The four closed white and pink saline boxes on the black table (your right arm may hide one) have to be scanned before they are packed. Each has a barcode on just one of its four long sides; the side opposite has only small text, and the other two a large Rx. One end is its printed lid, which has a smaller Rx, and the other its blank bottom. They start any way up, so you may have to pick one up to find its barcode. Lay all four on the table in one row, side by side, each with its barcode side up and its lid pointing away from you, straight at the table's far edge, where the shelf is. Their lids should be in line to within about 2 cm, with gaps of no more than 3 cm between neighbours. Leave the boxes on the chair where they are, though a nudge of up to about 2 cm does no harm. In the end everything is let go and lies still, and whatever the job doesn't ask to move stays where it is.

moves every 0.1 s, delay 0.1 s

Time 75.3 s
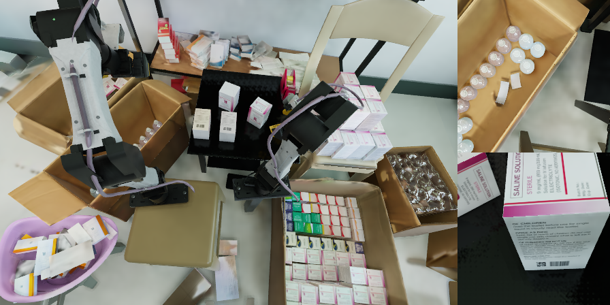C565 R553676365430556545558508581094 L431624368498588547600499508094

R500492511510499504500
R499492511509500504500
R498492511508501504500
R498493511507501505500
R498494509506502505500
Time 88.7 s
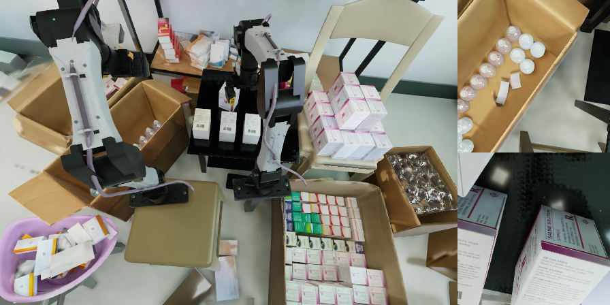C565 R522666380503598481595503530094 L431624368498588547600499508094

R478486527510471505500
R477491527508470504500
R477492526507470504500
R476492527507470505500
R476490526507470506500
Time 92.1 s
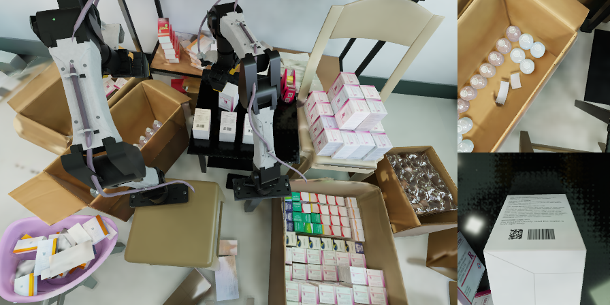C565 R504667401504600494543504590094 L431624368498588547600499508094

R498498502
R498498502
R498498502
R498498502
R498498502
R498498502
R498498502
R498498502
R498498502
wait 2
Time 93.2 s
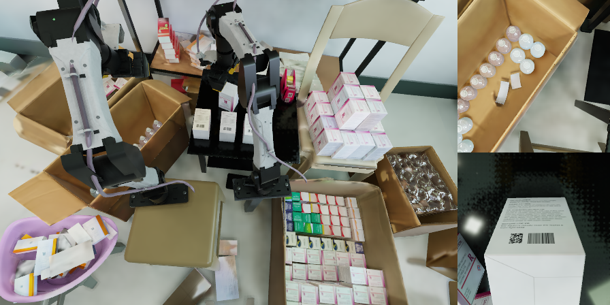C565 R504666401504600495543503590094 L431624368498588547600499508094

hold
hold
R501505499499499499500
R501510498498499497500
R503518497497499493500
R504524495495499491500
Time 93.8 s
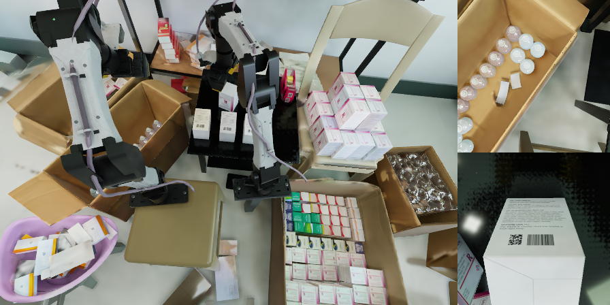C565 R504668401507600494541503591094 L431624368498588547600499508094

R506529494494499489500
R508532494494500488500
R508531494495501489500
R508530494496502491500
R508524495497503493500
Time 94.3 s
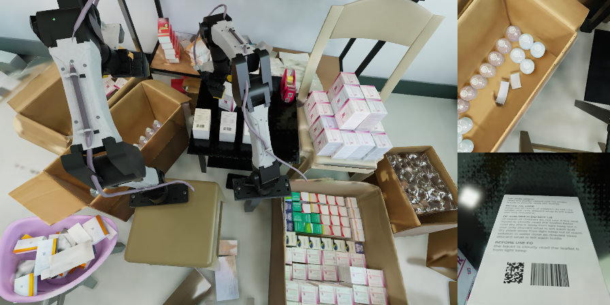C565 R505678400518597488539504592094 L431624368498588547600499508094

R507520495498503495500
R506515496499503496500
R505512496499502497500
R504509496499502497460
R503508496499502498460
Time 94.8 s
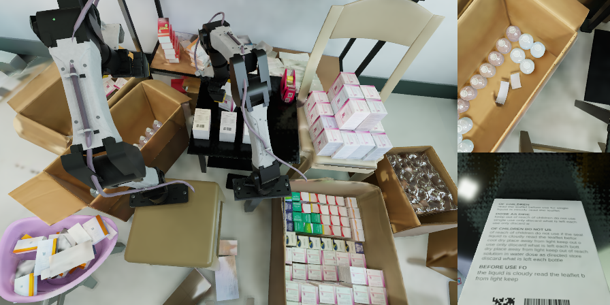C565 R506681400521597487539504592073 L431624368498588547600499508094

R503508496498502498460
R503507496498503498460
R502507496499503498460
R502507497499502499460
R502508497
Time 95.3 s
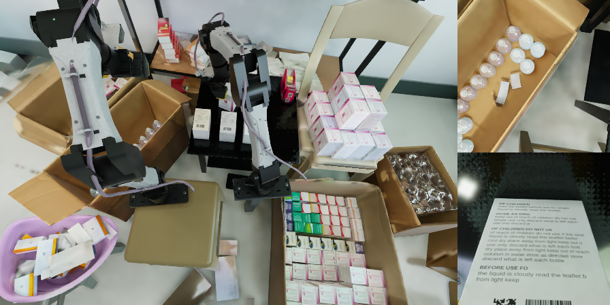C565 R506681399521597487539504592057 L431624368498588547600499508094

R502501497
R503494497
R504488500501503503490
R504483503504504508490
R504481506508505514490
R508479507511506520490
R511478505512505523490
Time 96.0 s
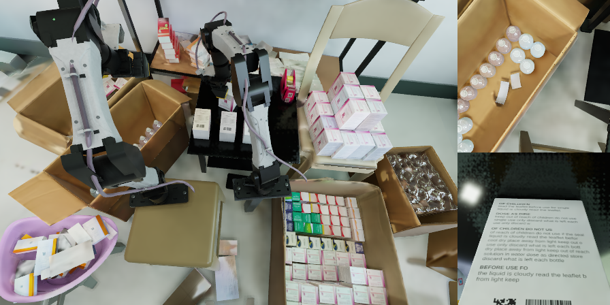C565 R507680401513599490542503591057 L431624368498588547600499508094

R510480501511504524490
R507484500510503525490
R505487498509503525490
R505488499510503525490
R504488499511503526490
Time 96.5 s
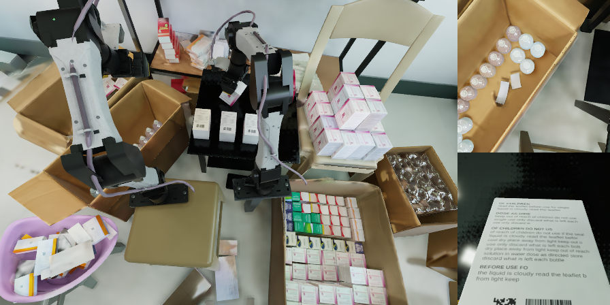C565 R512678405482598508548502588057 L431624368498588547600499508094

R503487499511502526490
R502487498511502526490
R502487499512502526490
R501488498512502527490
R501488498513502527490
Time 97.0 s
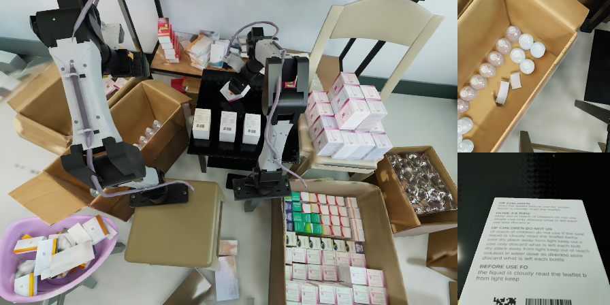C565 R516678408459588523552502586057 L431624368498588547600499508094

R501488498513501527490
R500488497513501527490
R500487497513501527490
R500487496512501527490
R501486496512501527490
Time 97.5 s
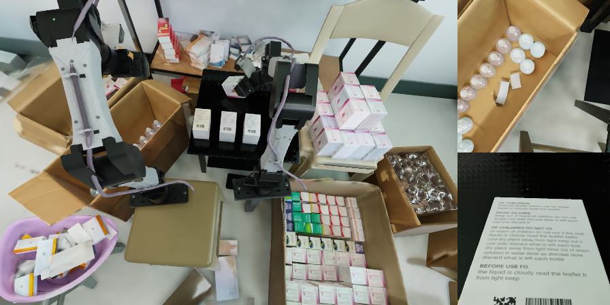C565 R519680411439568540555499584057 L431624368498588547600499508094

R501487495512502528490
R501491494511502529490
R500496491507501527490
R499503488502499526490
R498509486498498522490
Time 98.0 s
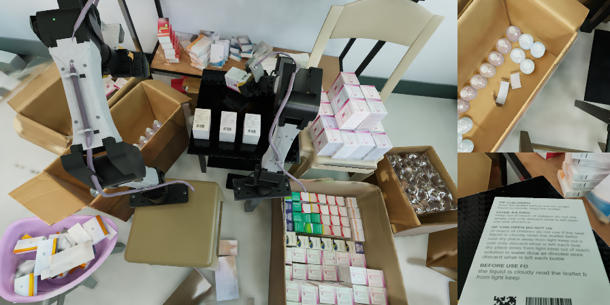C565 R522680415426537557559494581057 L431624368498588547600499508094

R498510486496498518490
R498508487496498514490
R498506488497499511490
R499506488496499508490
R500507488496499507490
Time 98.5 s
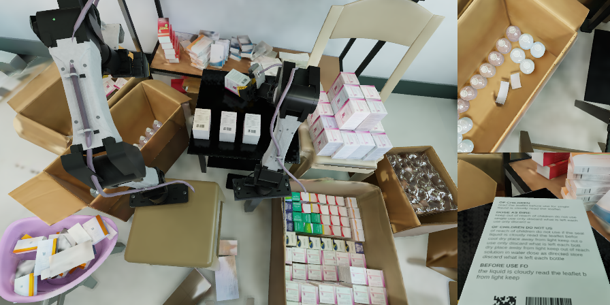C565 R522684414423529557559500581057 L431624368498588547600499508094

R500503489497499506490
R500503490497499505490
R500502490498499505490
R500501491498498504490
R500500490498498504490
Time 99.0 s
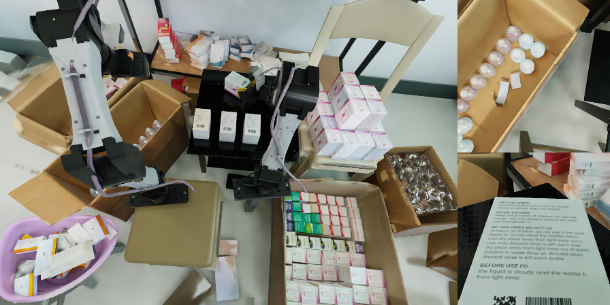C565 R522686414423529556559501581057 L431624368498588547600499508094

R500498490498499504490
R501497491499499504490
R501498491499499504490
R501497491499499504490
R501498491499499504490
R501498491498499504490
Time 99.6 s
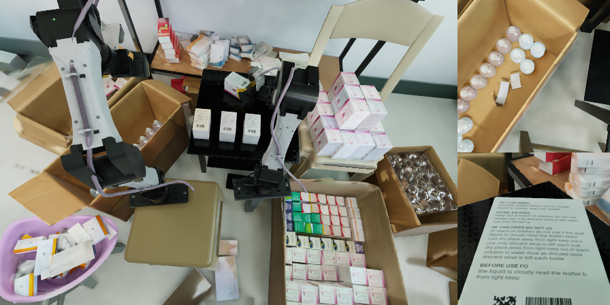C565 R522686414423529556559501581057 L431624368498588547600499508094

R500498491498499504490
R501498491498499504490
R501498491498499504490
R501498491498499504490
R501498491498499504490
R501498491498499504490
R500497492499499503490
R499496495
R499495498
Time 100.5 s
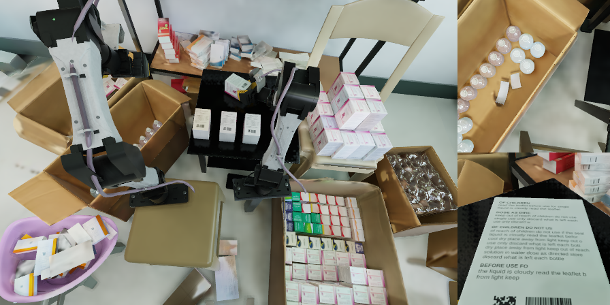C565 R522686412421528555558505581057 L431624368498588547600499508094

R499495499
R500495499
R500495499
R500495500
R500495500
R500495500
R500495500
R500495500
R502500498
R505504496
R505506496
R505507496
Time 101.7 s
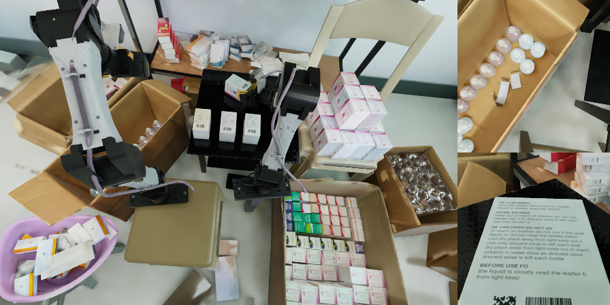C565 R523687411422527556559505581057 L431624368498588547600499508094

R502507497501499500538
R501507498500499500538
R500508498500499499530
R500509499
R501510499
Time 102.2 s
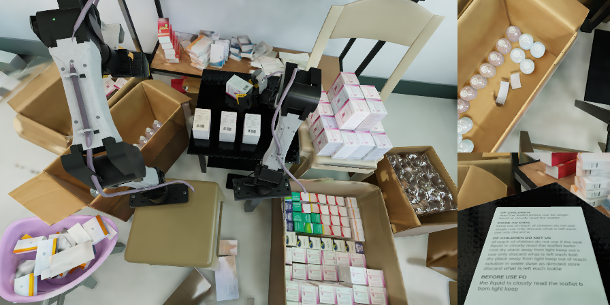C565 R523686410421525555558504581094 L431624368498588547600499508094

R501510499
R501510499
R507508495
R514506491
R512490493
R506472497
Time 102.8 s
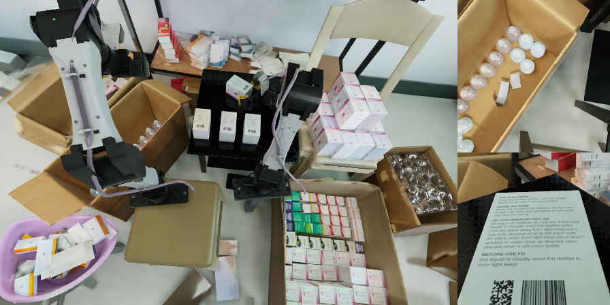C565 R527687408421528555559510580094 L431624368498588547600499508094

R501447502504498497500
R501431505505499496500
R504425511504499489500
R504425512502499484500
R505438514501498478500
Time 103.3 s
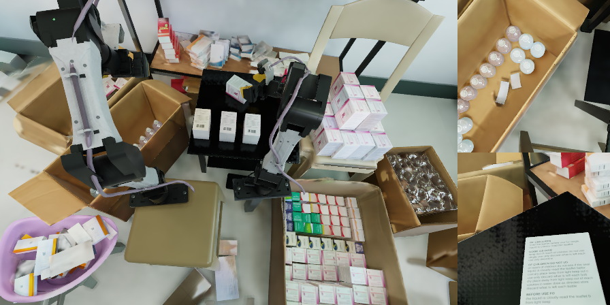C565 R527666405421535550558518579094 L431624368498588547600499508094

R506451514501498474500
R504465512499497472500
R505471510498497471500
R506480510496497471500
R508490510494497471500
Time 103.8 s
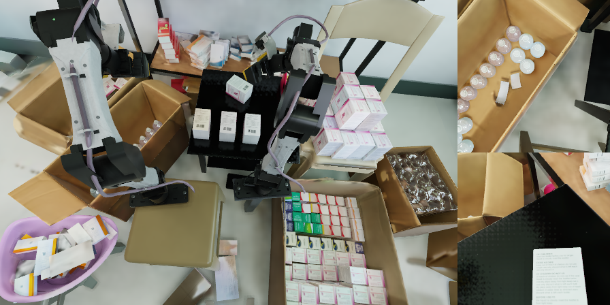C565 R527648406431560541559512580094 L431624368498588547600499508094

R508516509491497472500
R509533507490498472500
R508542504488498473500
R508541502487498473500
R508533503490498475500
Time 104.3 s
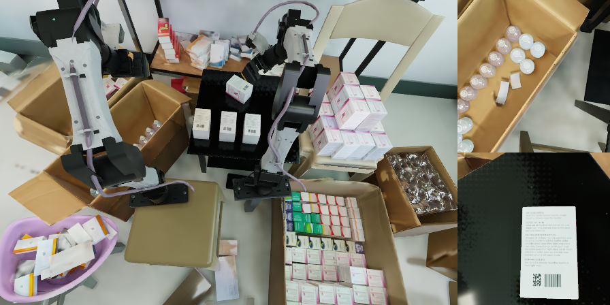C565 R527658407451583526558509581094 L431624368498588547600499508094

R508526504491498477500
R506521505494499482500
R504519507497500486500
R502517506498500490500
R501513505498500493500
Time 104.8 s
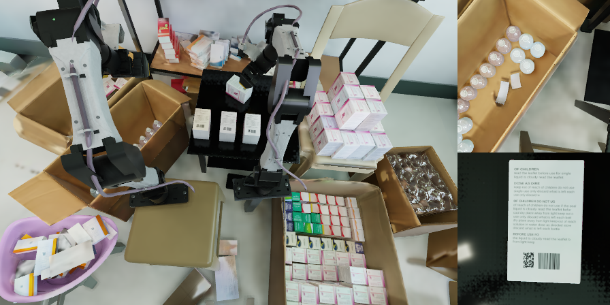C565 R528667407467593518558505582094 L431624368498588547600499508094

R500514503498500495500
R499514503498501496500
R498514502498501496500
R497515499497500496500
R498516499497500497500
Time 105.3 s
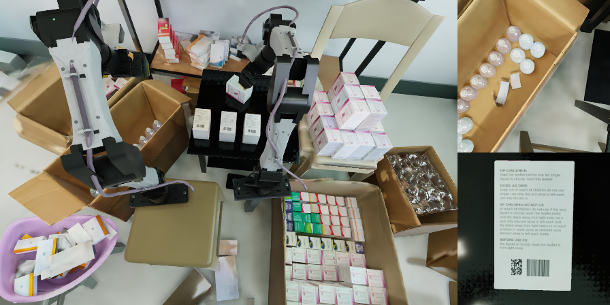C565 R527669409469593519558503581094 L431624368498588547600499508094

R498516499497500497500
R498515499497500497500
R498514499497500497500
R498512499497500497500
R499510499497500497500
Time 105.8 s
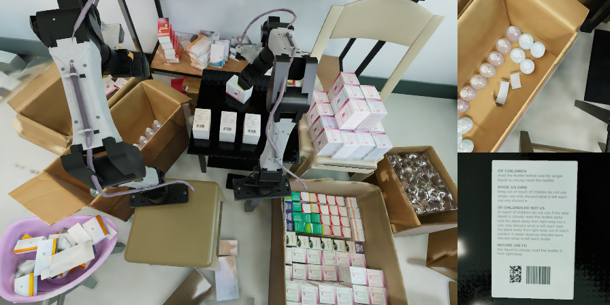C565 R527671409469593518558503581094 L431624368498588547600499508094

R499510499497500497500
R499510499497500497500
R499509499497500497500
R499508499498500497500
R500508499498500497500
R499508499498500497500
R499508499498500497500
R499508498498500497500
R499508498498500497500
R499508498498500497500
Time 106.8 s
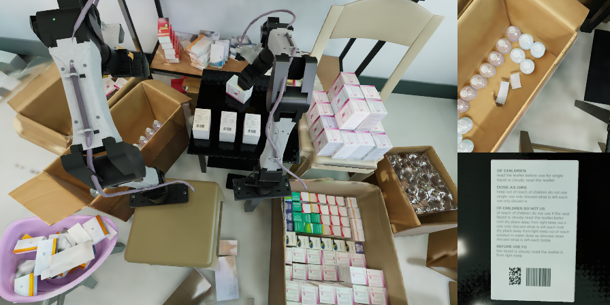C565 R527671409469593518558504581094 L431624368498588547600499508094

R500507499498500497500
R499507499498500497500
R499507499498500497500
R499507499498500497500
R499507499498500497500
R499507499498500497500
R500506499498500498500
R501505499
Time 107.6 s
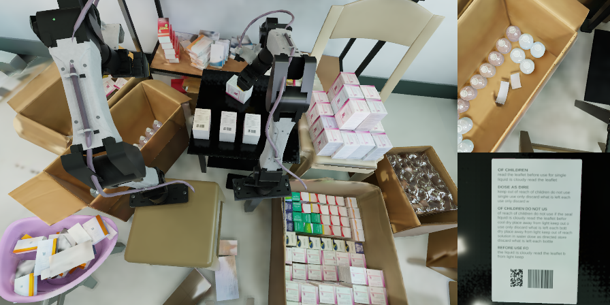C565 R527673409470594517558504581094 L431624368498588547600499508094

R501503499
R501501499
hold
R498506501
R495510502
R492519503499501499500
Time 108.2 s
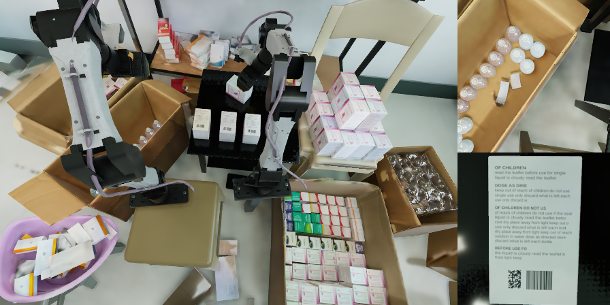C565 R526674410471594518558503581094 L431624368498588547600499508094

R490525502
R490529502
R491529501
R493526501
R494523501
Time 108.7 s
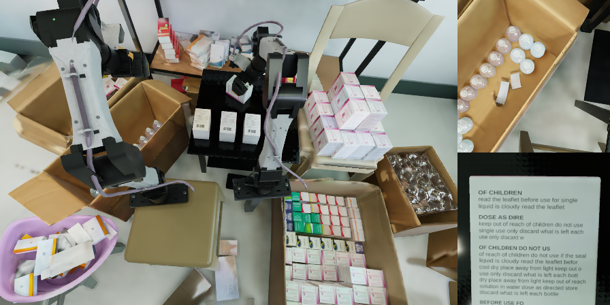C565 R522685412471594517558503581094 L431624368498588547600499508094

R496517501
R497514500
R499509499
R499507499
R499505499499500500460
